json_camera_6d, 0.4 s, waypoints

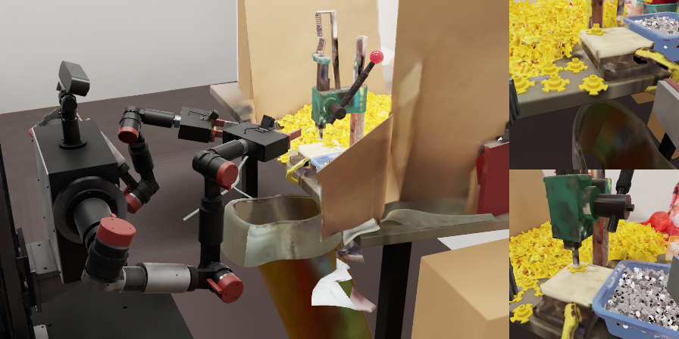R 78 -102 1801, 67 -29 68, 74 29 -61, 70. L -58 -111 2026, 98 15 13, 5 43 -90, 70. Base. Camera 876, 0 -90 -44
{"right": {"position": [0.078, -0.102, 1.801], "rotation": [0.023, -0.910, -0.414, 0.740, 0.294, -0.605], "gripper": 0.070}, "left": {"position": [-0.058, -0.111, 2.026], "rotation": [0.195, -0.889, -0.415, 0.053, 0.432, -0.900], "gripper": 0.070}, "base": [0.000, 0.000, 0.000]}

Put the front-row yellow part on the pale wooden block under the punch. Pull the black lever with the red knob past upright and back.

{"right": {"position": [0.079, -0.102, 1.801], "rotation": [0.021, -0.910, -0.414, 0.739, 0.293, -0.607], "gripper": 0.070}, "left": {"position": [-0.058, -0.111, 2.026], "rotation": [0.201, -0.891, -0.408, 0.060, 0.427, -0.902], "gripper": 0.070}, "base": [0.019, -0.007, 0.000]}
